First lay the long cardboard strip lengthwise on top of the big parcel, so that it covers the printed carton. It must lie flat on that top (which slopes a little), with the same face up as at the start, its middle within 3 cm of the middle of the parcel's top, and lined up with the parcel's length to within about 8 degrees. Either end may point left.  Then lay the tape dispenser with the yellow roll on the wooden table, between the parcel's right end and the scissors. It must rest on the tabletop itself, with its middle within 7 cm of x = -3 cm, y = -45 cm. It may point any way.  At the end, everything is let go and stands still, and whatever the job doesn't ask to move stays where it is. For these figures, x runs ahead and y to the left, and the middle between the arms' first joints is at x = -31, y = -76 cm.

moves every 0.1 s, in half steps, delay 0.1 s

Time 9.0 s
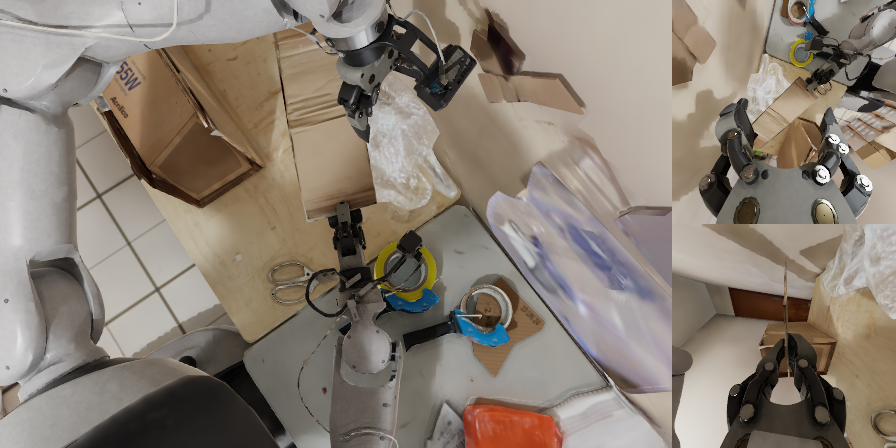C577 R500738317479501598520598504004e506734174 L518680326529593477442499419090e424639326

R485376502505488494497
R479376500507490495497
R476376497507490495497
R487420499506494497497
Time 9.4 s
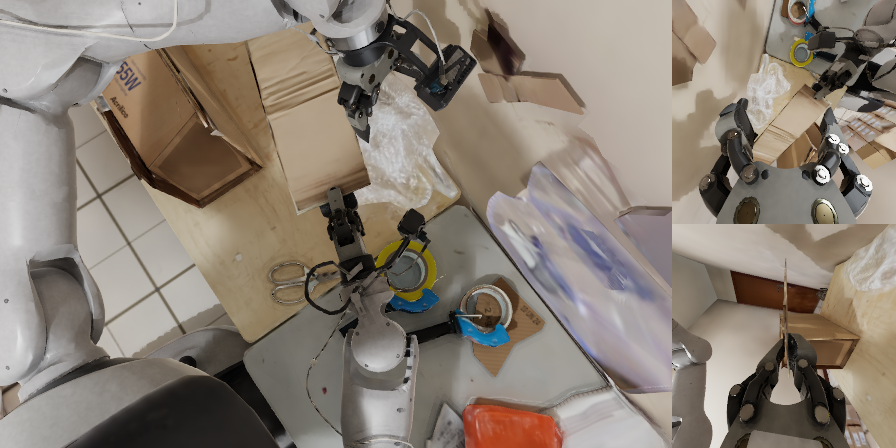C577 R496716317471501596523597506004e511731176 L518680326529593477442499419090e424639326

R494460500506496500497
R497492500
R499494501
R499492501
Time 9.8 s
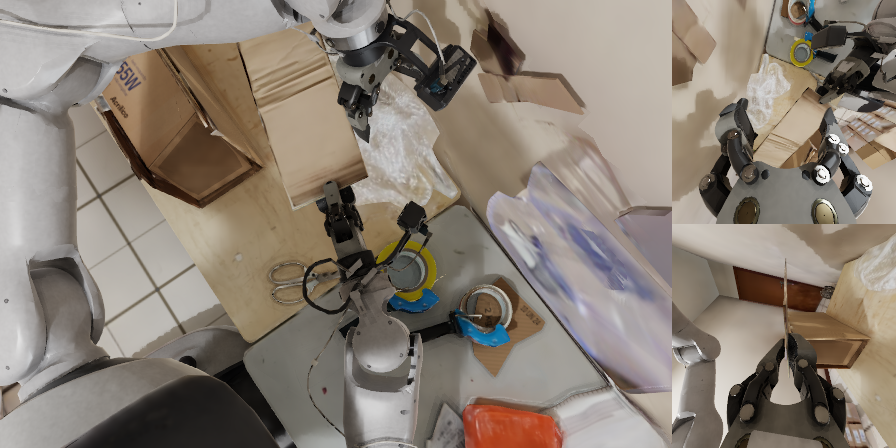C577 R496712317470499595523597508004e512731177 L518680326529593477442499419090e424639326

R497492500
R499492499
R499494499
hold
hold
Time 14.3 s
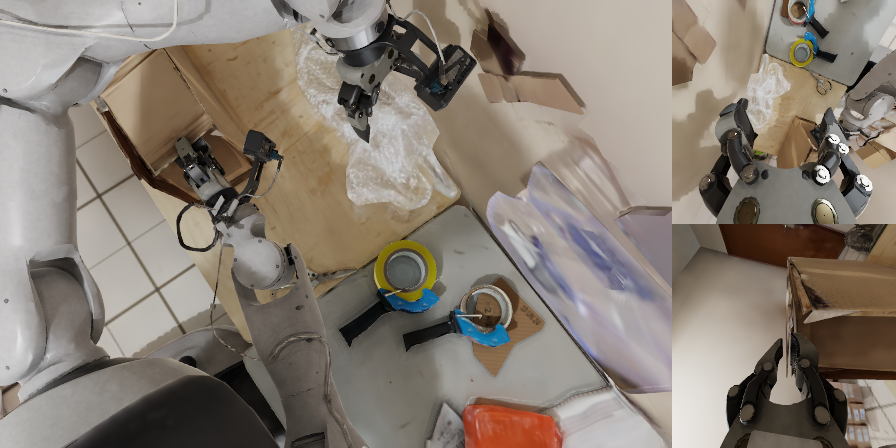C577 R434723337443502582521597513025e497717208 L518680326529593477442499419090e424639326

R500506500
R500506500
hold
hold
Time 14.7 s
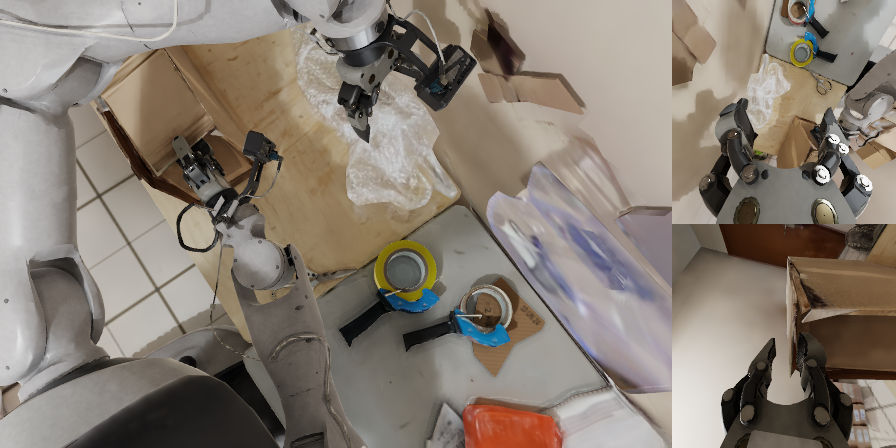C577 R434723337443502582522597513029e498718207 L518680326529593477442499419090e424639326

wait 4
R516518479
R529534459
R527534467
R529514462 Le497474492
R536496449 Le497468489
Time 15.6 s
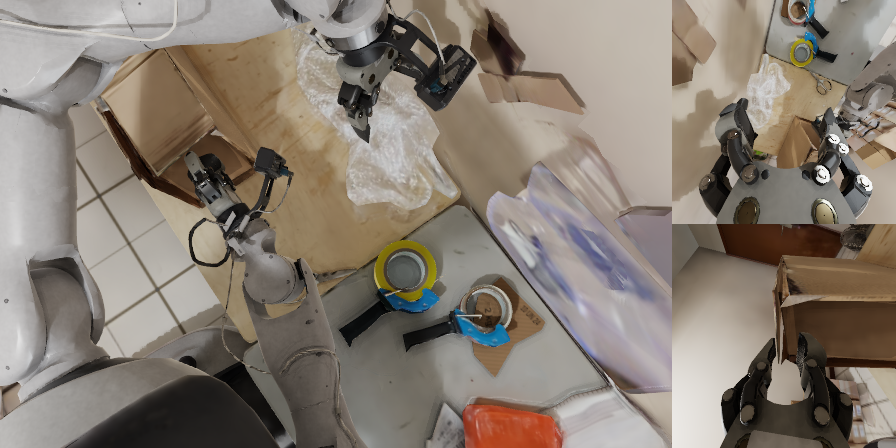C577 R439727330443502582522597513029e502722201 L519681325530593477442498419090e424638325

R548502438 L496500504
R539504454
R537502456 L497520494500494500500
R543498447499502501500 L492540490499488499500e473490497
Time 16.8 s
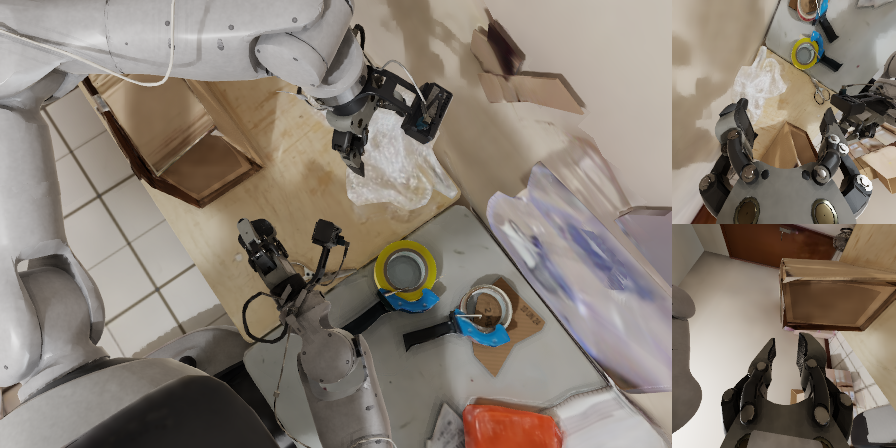C577 R462727302445502583521597512029e521728171 L516700321534593485460500408090e414639326

R558504445 L487572475499484501500
R542502460 L491552483499490501500
R543500461 L493552481497490503500
R547498454501502501500 L499558477499486501500
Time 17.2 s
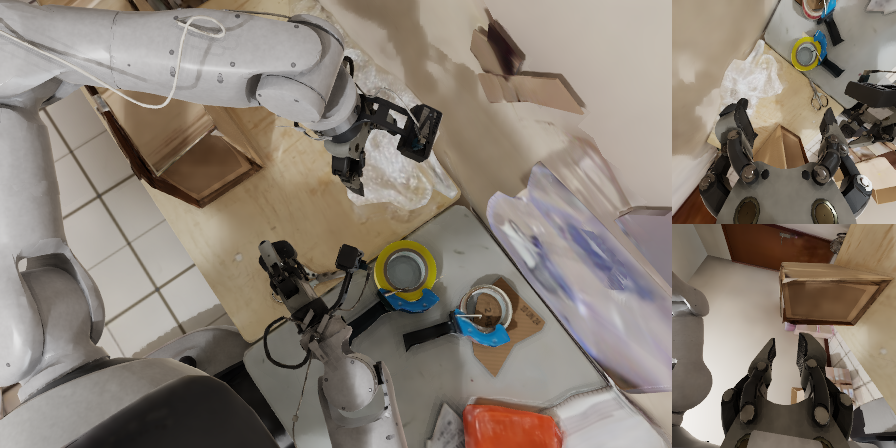C577 R471727293446502584521597511029e525727161 L516710317536593488471499404090e413642327

R560502449500506500500 L493572469499486501500
R540504461 L493552478499492501500e503516506
R542502462499502501500 L495550479499492504500e510518504
R549498455500502503500 L503556476499486501500
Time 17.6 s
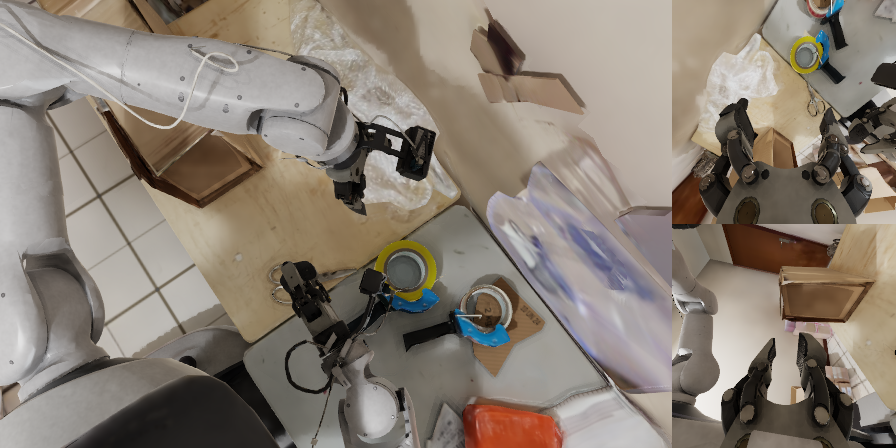C577 R480727285448501585520597511029e528724151 L515721313535593492480499402090e415645328

R561502450499506501500 L502566464497486503500
R543502464 L499550475499492504500
R543502464 L500550476499494504500
R550500456501504501500 L507558474500488503500
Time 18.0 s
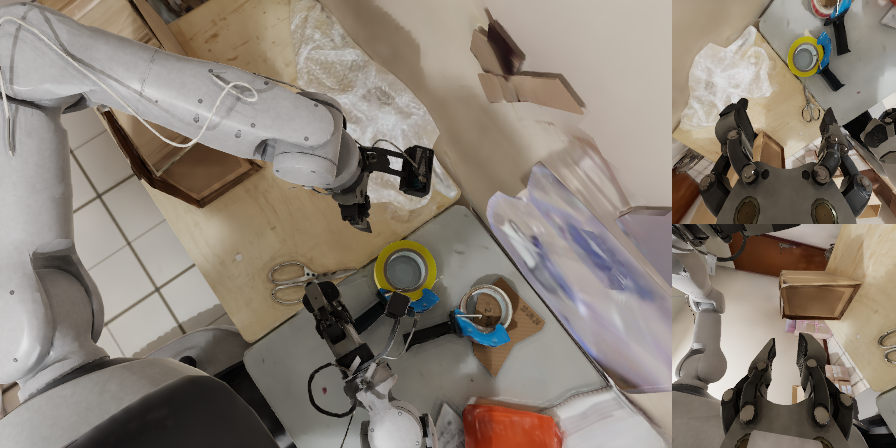C577 R489727277449501586519598510029e530720142 L517730308535593494488498401090e420648328

R563504451499506501500 L505568464500488506500
R543504464 L501550472500494506500
R546502466500504500500 L504546474500494506500e534520498
R553500459501504501500 L511554473500490506500e542526498
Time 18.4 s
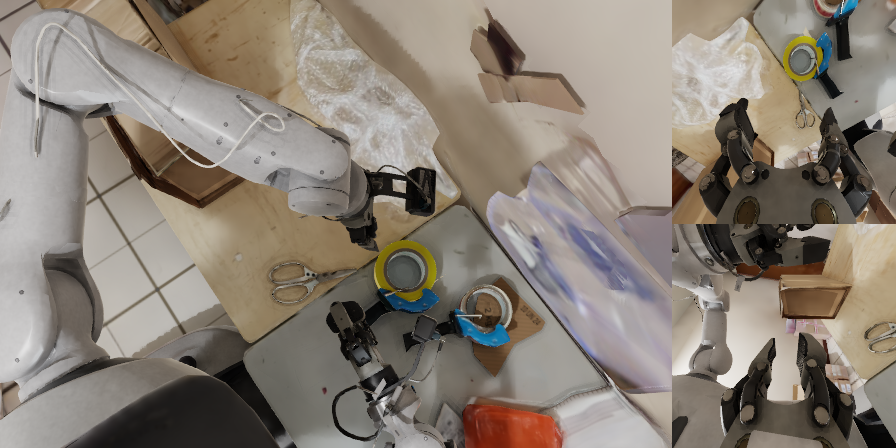C577 R500727270452500588519598510029e532716134 L519740303533594498496499400090e427651328

R563504454499506501500 L515562462497490506500
R546506466 L511544475499494504500
R546506466499504501500 L513540477502494504500
R555502460499504501500 L521546473503492506500
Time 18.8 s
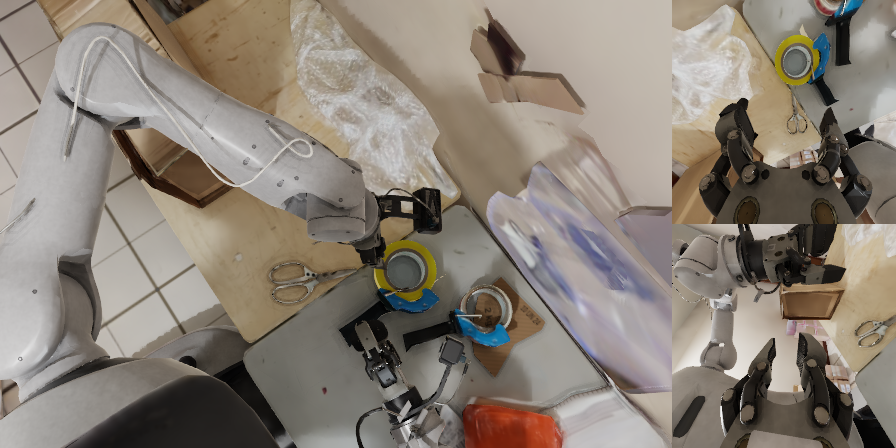C577 R509727263454499589517598509029e533711128 L522749296530595499504498400090e436657327

R569506457497508500500 L522556463500494508500
R548504468 L516540479500496506500
R548506468499504501500 L517538481500496506500
R555504463500504503500 L527542476502494507500
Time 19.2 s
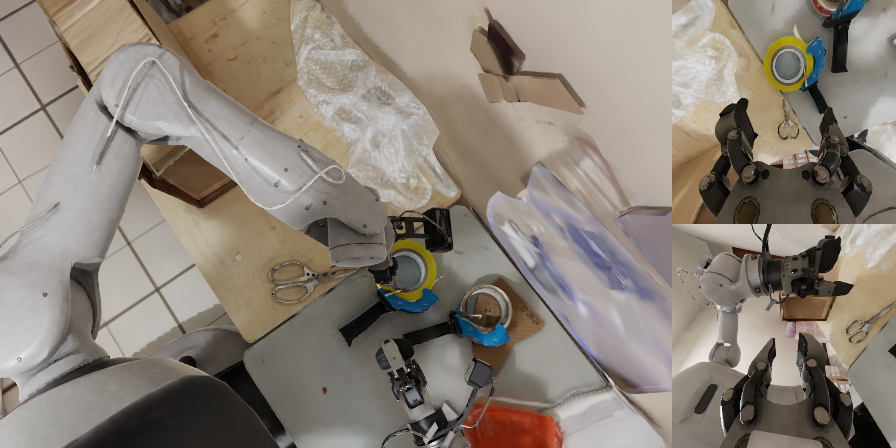C577 R519727256457499590516598508029e533706123 L526758290525597499508497400090e446662323

R570506458499508501500 L529550467502496510500
R549504469 L520536481502498507500e541528475
R549504469499506499500 L522536482503498508500e542530471
R552502466499504501500 L529542477502496513500
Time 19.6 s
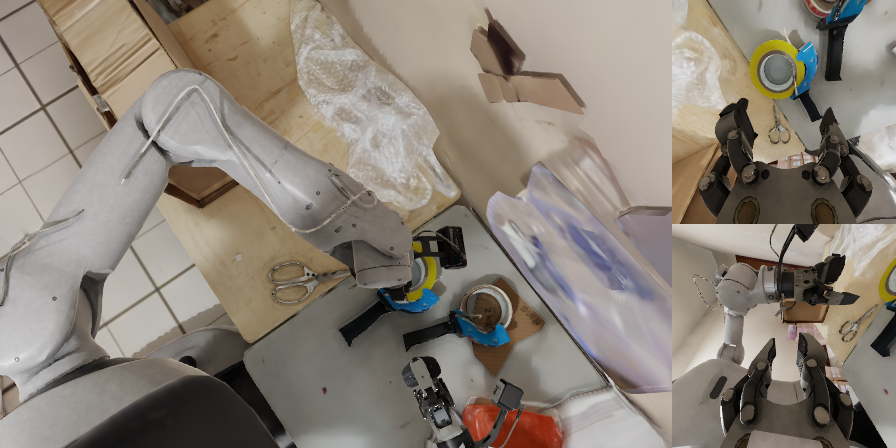C577 R530728250460499592515599508029e534703119 L531766284519598499512497401090e456668317

R558506466499506501500 L530542473502498513500
R548504473 L526534483503500508500
R534502480500504500500 L519530493502500510500
R526500486 L514528499502500513500
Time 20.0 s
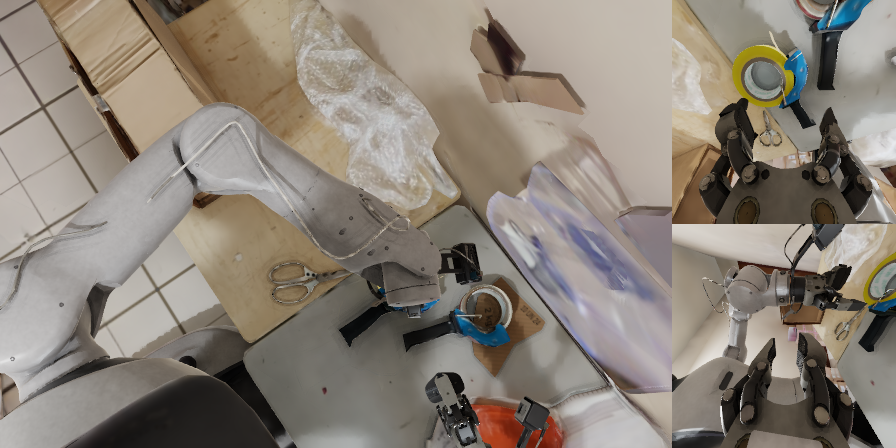C577 R539729244463499593514599507029e534700117 L536773277510599497514496401090e465673310

R519498488 L512524505505502510500
R518498489 L509520505505502507500
R515498492500502500500 L506518508503502506500
R514498494 L506516511504502504500
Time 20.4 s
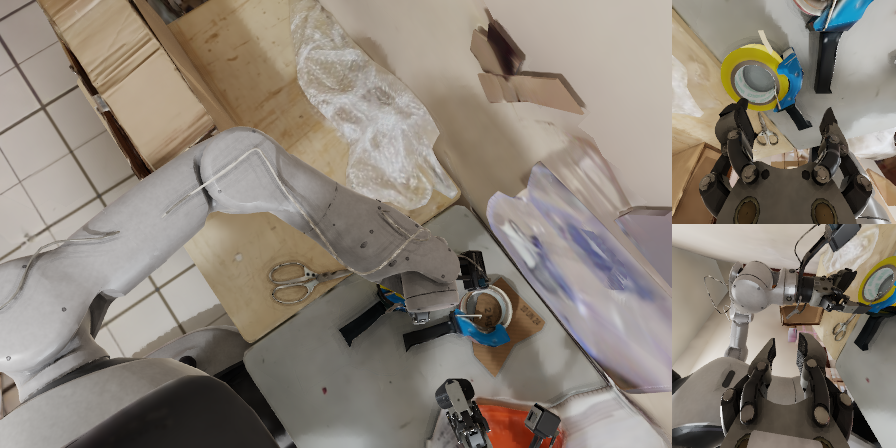C577 R542729243464499593514599506029e534700117 L538777275504600496515496401090e469676304

R511498494 L506514511504502504500
R512498492 L506512508504502504500
R512498492500502500500 L508512510504502504500
R510498495 L506510511
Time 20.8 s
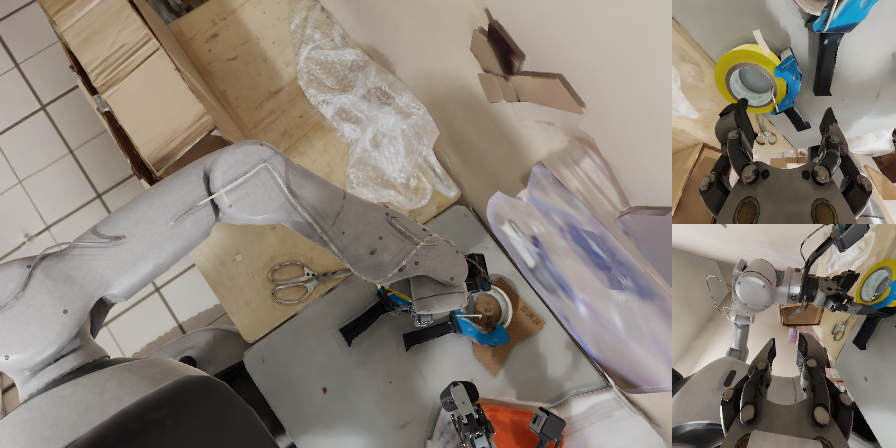C577 R544729242464499593514599506029e534699117 L538779274500600496515496401090e471677301

R506498497 L504504514
R503498497 L502502515
R503498497 L502500515
L502500515
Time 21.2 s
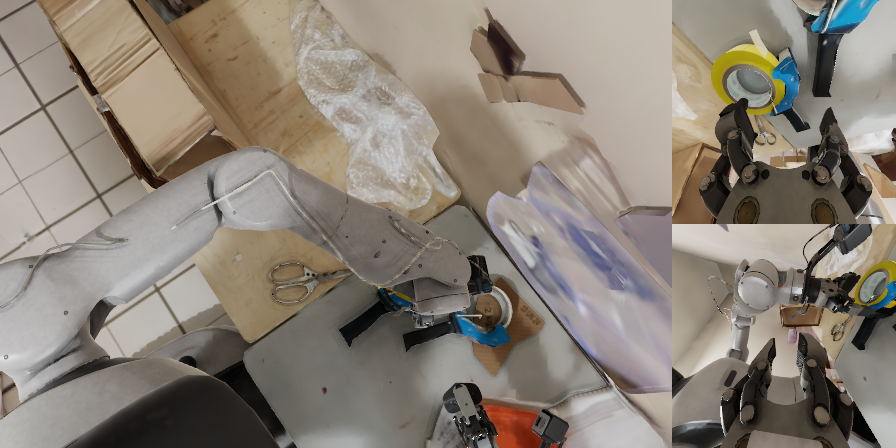C577 R545729241465500594514599506029e534699116 L539780274499600496515496401090e472678300

L504500517
L503498511
L503498506
hold
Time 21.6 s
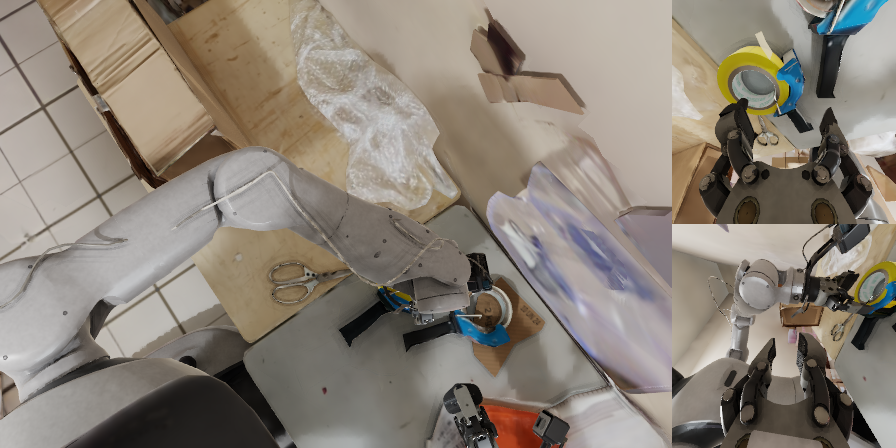C577 R545729241465500594514599506029e534699116 L539780276500600498514498401090e472677300

hold
hold
L501524501
L501546501
L494566500500498503500
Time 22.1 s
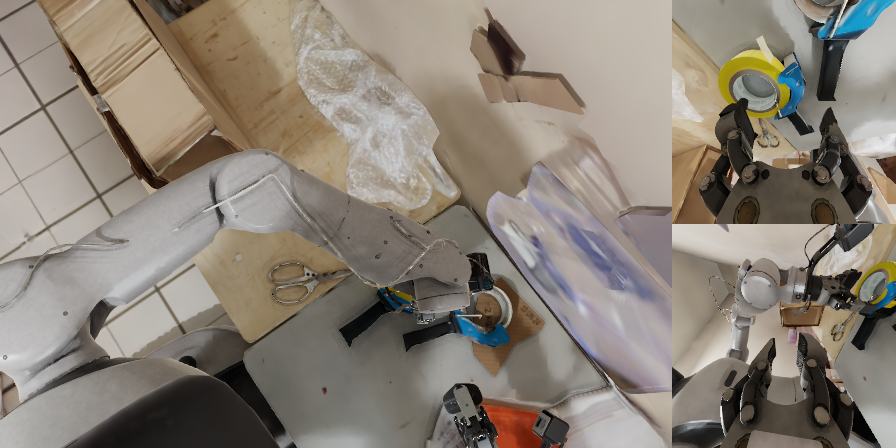C577 R545729241465499594514599506029e534699116 L540784276500600498514498401090e473680298

L494570500
L496560502
L497548500
L497534500
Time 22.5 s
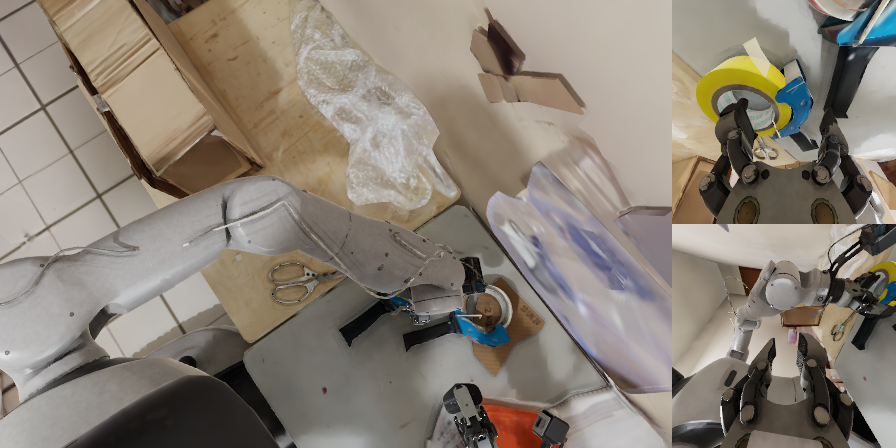C577 R545729241465499594514599506029e534699116 L539795276500600498515498401090e474687293

L496528499
L497516500500500500460
L499506499500500500460
L500502500500500500460
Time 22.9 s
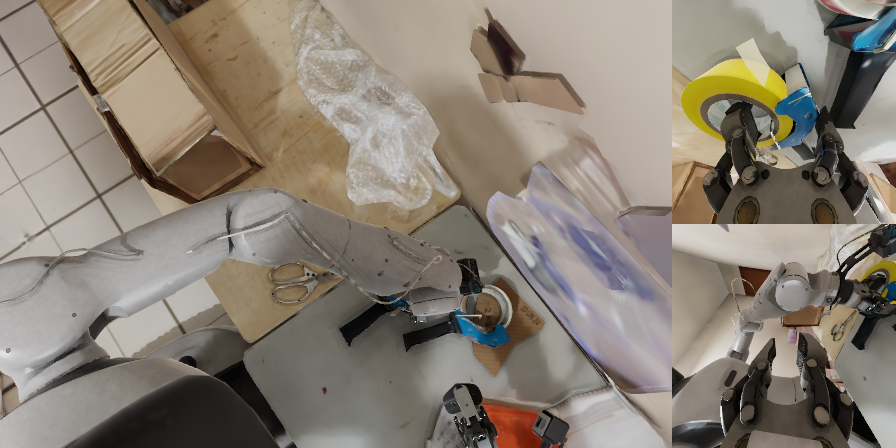C577 R545729241465499594514599506029e534699116 L539798276499600498515498401070e474689291

L500502500500500500460
L500500497500500500460
L500500497500500500460
L500492500
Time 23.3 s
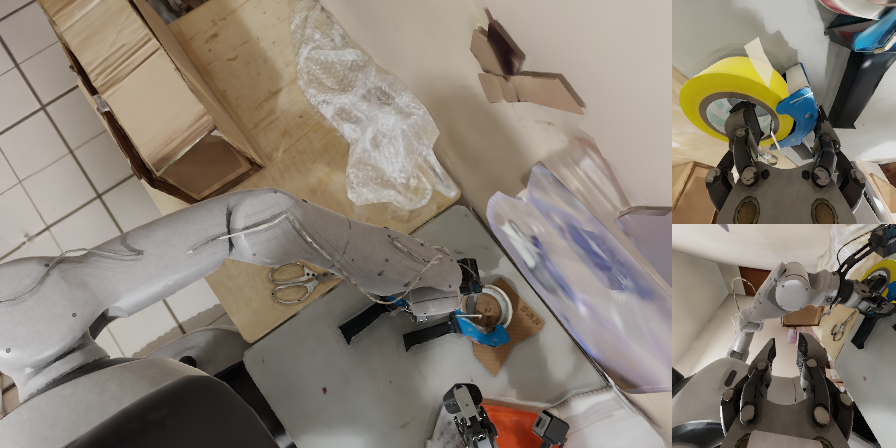C577 R545729241465499594514599506029e534699116 L539798276499600498515498401070e474689291

L500482500
L500460503
L499444507
L489436512e479468551
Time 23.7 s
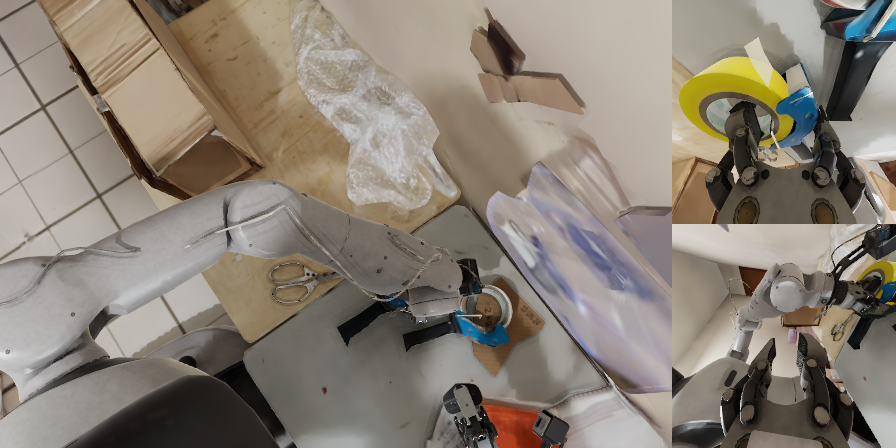C577 R545729241465499594514599506029e534699116 L538793276499600498515498401070e473686295

L478436515e470470557
L488460511
L500482503
L503494500
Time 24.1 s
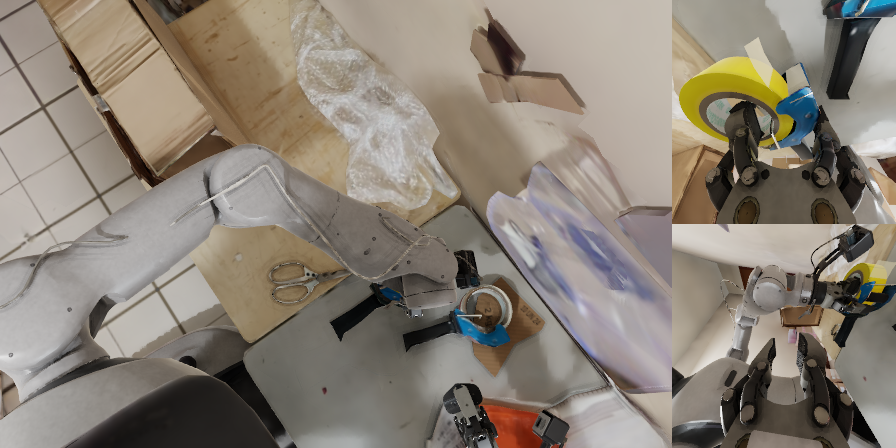C577 R545729241465499594514599506029e534699116 L535785278499600498515498401070e470682302

L504494501
L503494503
L503494503
L503496503
hold
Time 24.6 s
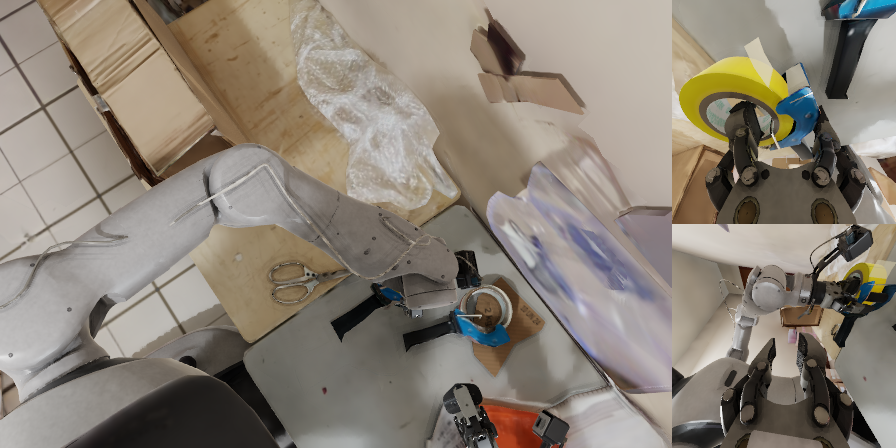C577 R545729241465499594514599506029e534699116 L535785278499600498515498401070e469681303

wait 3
L475496513
L453492525
L438492536500502500490
L435492536
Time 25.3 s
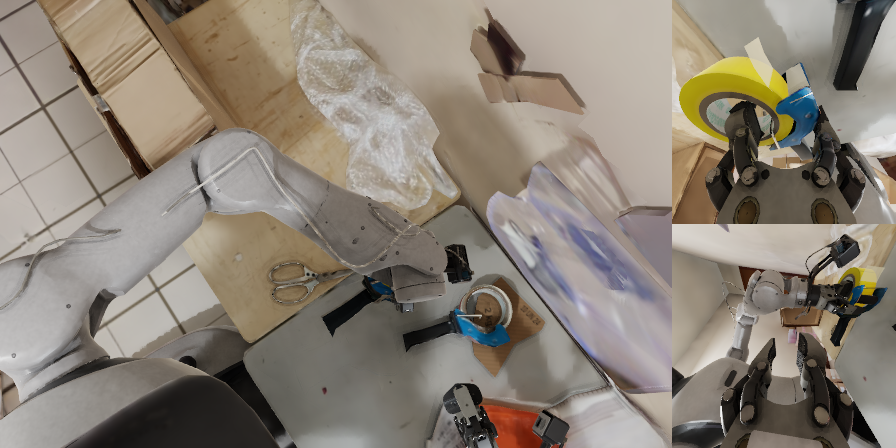C577 R545729241465499594514599506029e534699116 L528783282500600498514498401070e464679309

L441494530501502501490
L442496531501504501490
L436496532e441496541
L432498536500504500490e434496540
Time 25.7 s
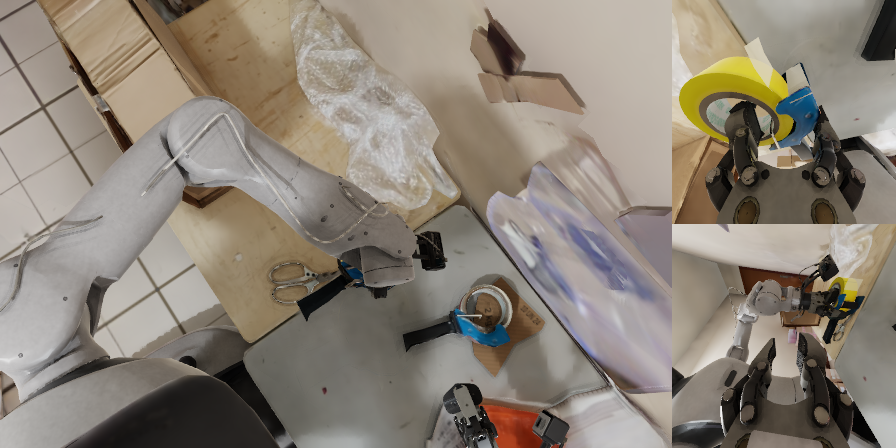C577 R545729241465499594514599506029e534699116 L516782289500600499512499401070e454676317

L432498530497504500490
L432498530499506499490
L432500536500506500490
L432502533500506500490
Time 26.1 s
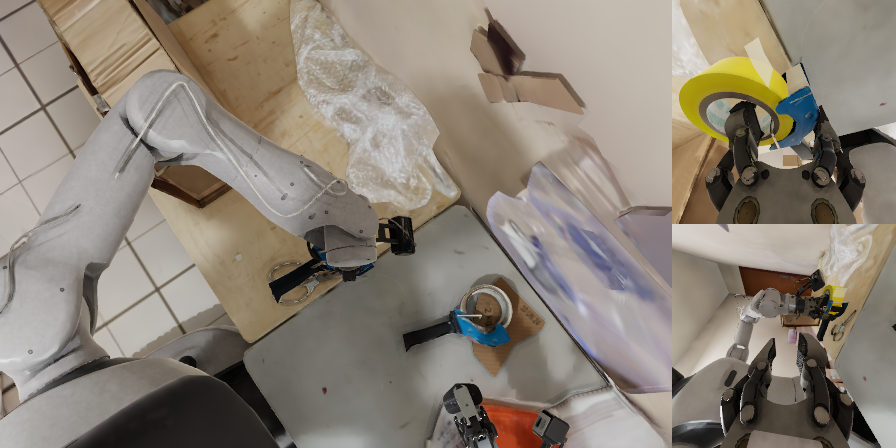C577 R545729241465499594514599506029e534699116 L503781295500600498508498400070e441674324

L432502533500506500490
L431502532
L432504533500504503490e433498515
L432508533499506501490e431500511
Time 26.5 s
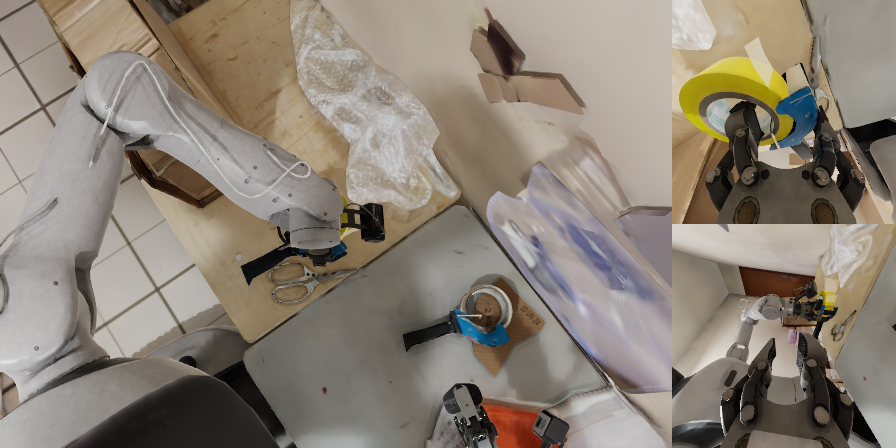C577 R545729241465499594514599506029e534699116 L490781303500600499504499400070e429671328

L432510528499506501490
L436524526500506500490
L446532521
L451532518499502501490
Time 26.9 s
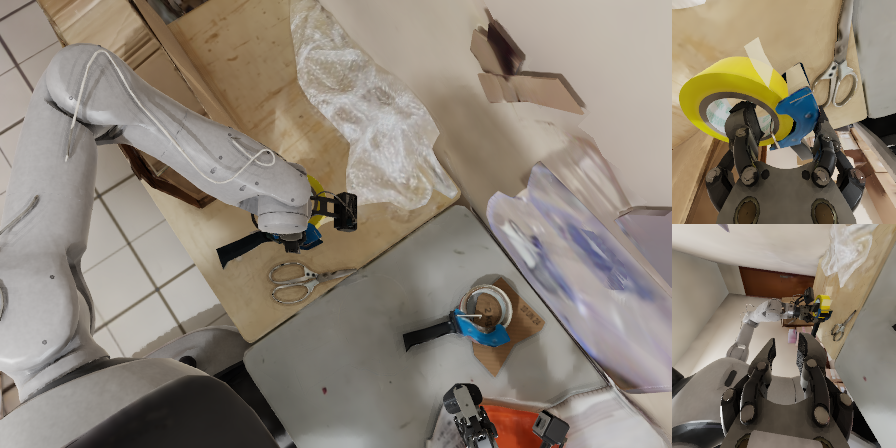C577 R545729241465499594514599506029e534699116 L479785309501600499500499400070e419671329

L465524512
L481526507
L489528501
L491528498
